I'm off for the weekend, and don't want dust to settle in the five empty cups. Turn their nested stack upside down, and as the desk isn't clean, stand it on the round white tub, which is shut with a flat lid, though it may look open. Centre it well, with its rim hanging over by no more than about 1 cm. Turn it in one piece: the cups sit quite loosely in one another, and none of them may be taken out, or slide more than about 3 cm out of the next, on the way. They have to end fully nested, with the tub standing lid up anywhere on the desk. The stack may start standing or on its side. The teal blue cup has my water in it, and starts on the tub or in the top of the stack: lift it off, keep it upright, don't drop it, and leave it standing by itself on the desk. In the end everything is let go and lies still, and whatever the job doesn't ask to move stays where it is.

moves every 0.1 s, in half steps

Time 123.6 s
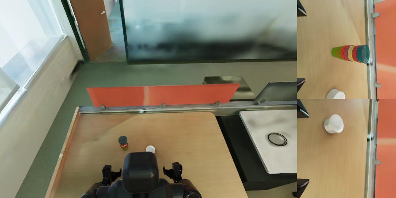C550 R545809341483557580598502519108e564746216 L434810336511558580599499487108e424747211

L503496514502502500500
L505492528
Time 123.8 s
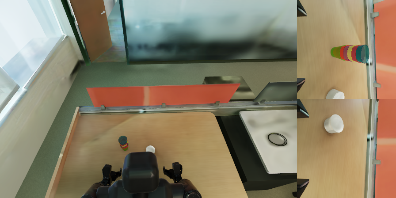C550 R545809341483557580598502519108e564746216 L434810337511558581599499487108e423748212

L510486550506504500500e454530538
L515478567510506498500e442538551
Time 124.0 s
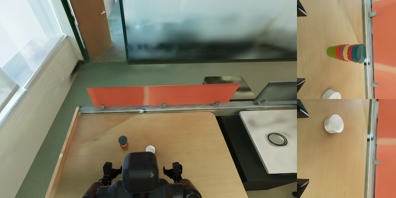C550 R545809341483557580598502519108e564746216 L435809342513556582599498486108e419751215

L513482559508508500500
L513480561508506500500
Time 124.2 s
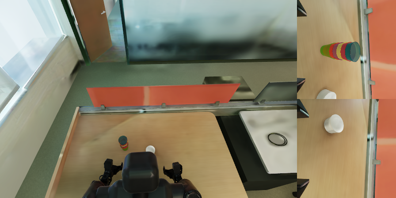C550 R545809341483557580598502519108e564746216 L436807347514554583599499484108e416754219

L515480567510506500500
L515478567510506500500e471534557
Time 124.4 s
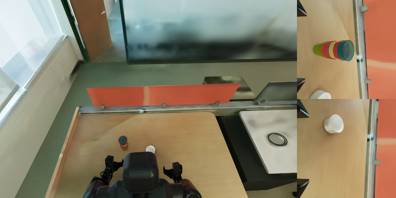C550 R545809341483557580598502519108e564746216 L437805355516551584598499482108e415759226

L513480565508506498500e467530562
L513480567508508500500
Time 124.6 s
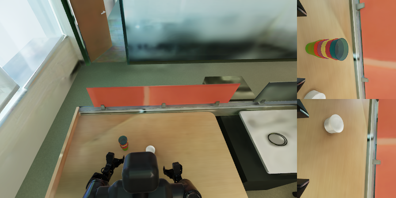C550 R545809341483557580598502519108e564746216 L439803362519549585598499479108e412762231

L513480563508506500500
L510486540506504500500
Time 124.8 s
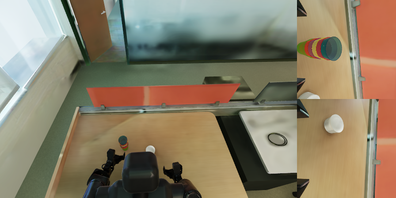C550 R545809341483557580598502519108e564746216 L440802366520547586598499478108e411764236

L507490532504504500500
L507492532504504500500
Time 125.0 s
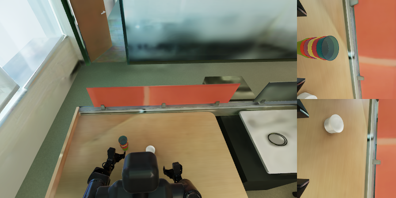C550 R545809341483557580598502519108e564746216 L440801370521546586597499477108e411766239

L505490532
L505492526504502500500
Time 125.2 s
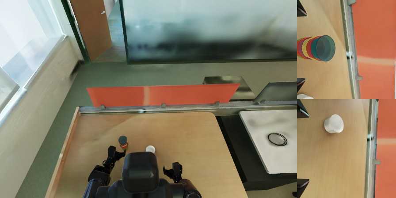C550 R545809341483557580598502519108e564746216 L441800373522545587597500476108e411767242

L505492520e487504521
L505496516e487502517
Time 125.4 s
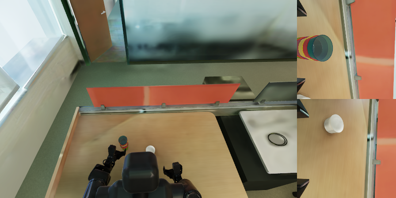C550 R545809341483557580598502519108e564746216 L441799374522544587597499476108e410767243

L505496514502502500500
L505496514
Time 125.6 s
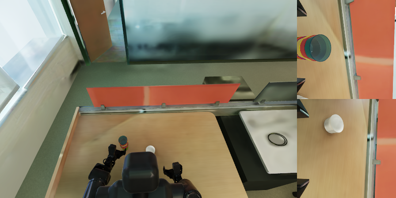C550 R545809341483557580598502519108e564746216 L441799376522543587597500475108e409768245

L503496514502502500500
L503496514
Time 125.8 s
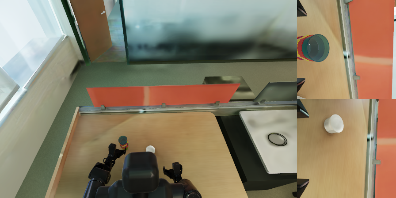C550 R545809341483557580598502519108e564746216 L442798377523543587597500475108e409768246

L502498508
L502498504
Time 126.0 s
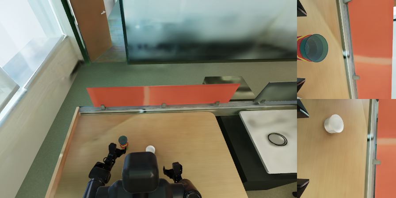C550 R545809341483557580598502519108e564746216 L442798378523543588597500475108e409768247

hold
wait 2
L504504508
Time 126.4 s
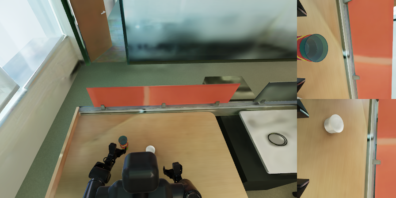C550 R545809341483557580598502519108e564746216 L442798378523543587597500475108e409768247

L505508516500502500500
L510516534
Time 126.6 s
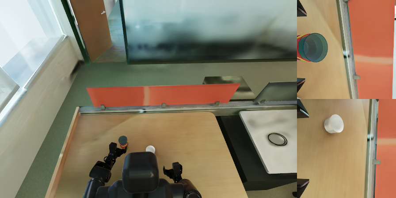C550 R545809341483557580598502519108e564746216 L442800381523543587597500474108e410769250

L512520547
L516518549502502498500
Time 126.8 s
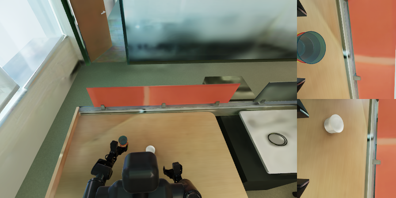C550 R545809341483557580598502519108e564746216 L444802385524543587596500474108e411771254

L514516543
L510514536
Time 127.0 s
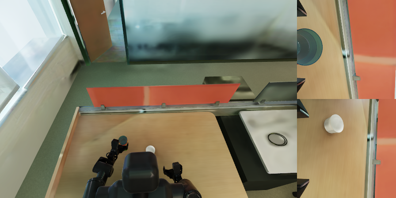C550 R545809341483557580598502519108e564746216 L445804389524543587596500473108e412772258

L509512530
L507504518502500500460
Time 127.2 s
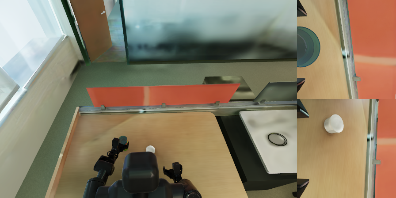C550 R545809341483557580598502519108e564746216 L445805392524542587596500473103e412773260

L504500506500500500460e492498506
L502498500500500498464e490498502
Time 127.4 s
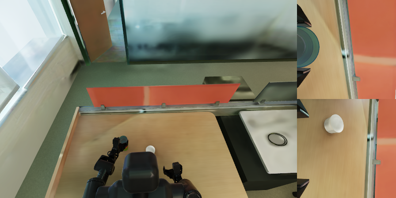C550 R545809341483557580598502519108e564746216 L446805392524542587596499473078e412772261

L500500500500500500484
L500500500500500500487
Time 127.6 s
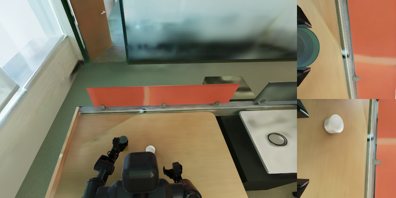C550 R545809341483557580598502519108e564746216 L446805392525542587596499473077e411772261

L500498500500500500487
L500498500500500500487
L500490500
L500482500
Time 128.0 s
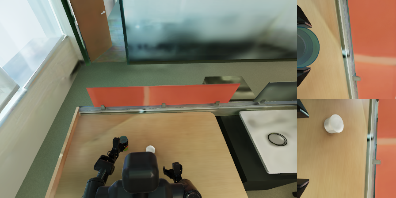C550 R545809341483557580598502519108e564746216 L446804392525543587596499473077e411772261

L498462502
L498446502
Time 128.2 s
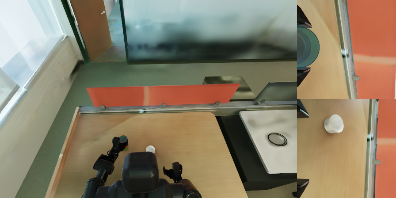C550 R545809341483557580598502519108e564746216 L446801392525543587596499473077e411772261

L498434504
L498430504
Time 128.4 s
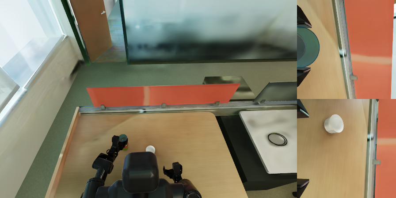C550 R545809341483557580598502519108e564746216 L446795392525544587596499473077e411772262

L496430504
L496428504
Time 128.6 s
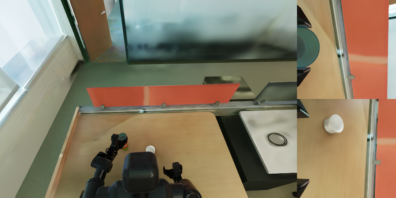C550 R545809341483557580598502519108e564746216 L446789392525544587596499473077e410772264

L498454504
L498478504
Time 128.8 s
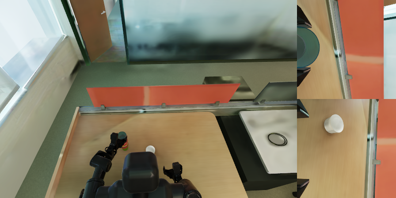C550 R545809341483557580598502519108e564746216 L446785392525543587596500473077e410772265

hold
hold
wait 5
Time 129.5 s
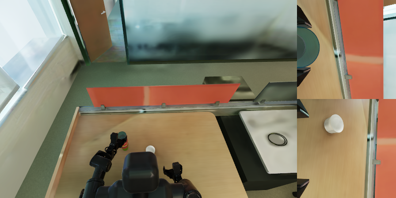C550 R545809341483557580598502519108e564746216 L446784392525543587596500473077e410772265

L484500505
L466498508502496500490
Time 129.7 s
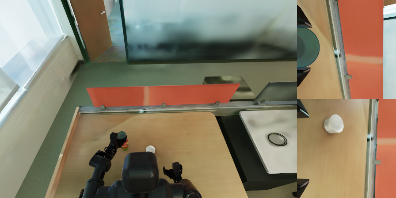C550 R545809341483557580598502519108e564746216 L444784393524542587596499474077e410772265

L441498513502494500490
L430502511500494500490
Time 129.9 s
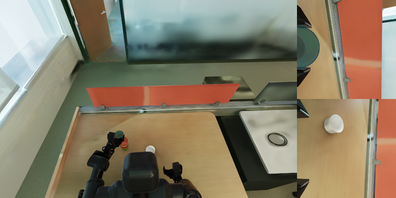C550 R545809341483557580598502519108e564746216 L438784394523541588597499475077e408771264

L423500514498492502490
L429512513500494502490
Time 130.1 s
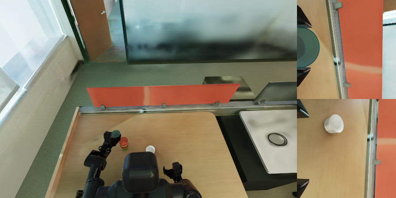C550 R545809341483557580598502519108e564746216 L431784395521542589597499478077e406771264

L431524515500494502490
L432536511498492502490
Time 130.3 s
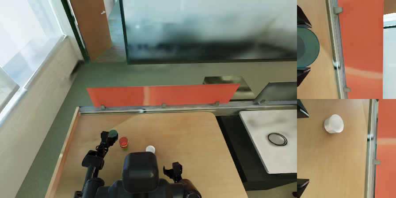C550 R545809341483557580598502519108e564746216 L424786397519542589598499480077e405770264

L446548509
L460564506
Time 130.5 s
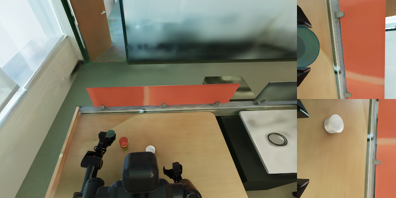C550 R545809341483557580598502519108e564746216 L419791398517541590598500481077e404770264

L468576502498498500490
L482550499
